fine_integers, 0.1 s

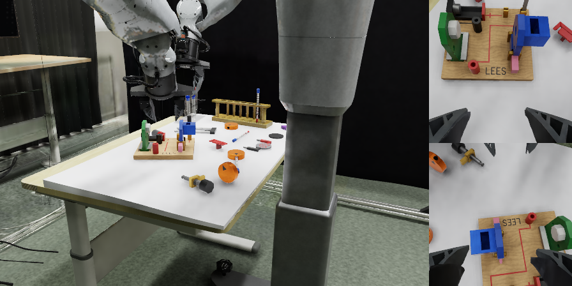R 411 -199 182, -14 51 -85, 95 31 3, 61. L 371 -36 144, 22 -44 -87, -89 -46 1, 49. Camera -139 736 389, 41 -85 -32, -90 -43 0
41106,-19932,18194,-15526,-21707,-4771,6097,37071,-3603,14364,23936,-14553,6207,4909

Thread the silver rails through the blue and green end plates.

43357,-20160,17260,-18548,-19020,-6345,6160,37070,-3608,14364,23943,-14546,6190,4994
